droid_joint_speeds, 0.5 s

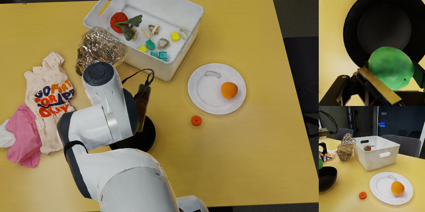R joints 11 -33 3 -162 3 130 -60, 329 85 127, 0 0 -100, -95 32 0, 67. Camera -2 -5 1014, 40 -5 -92, -14 -99 0

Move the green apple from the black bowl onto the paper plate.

[-0.23, 0.10, -0.32, 0.17, -0.20, -0.07, -0.38, 0.68]
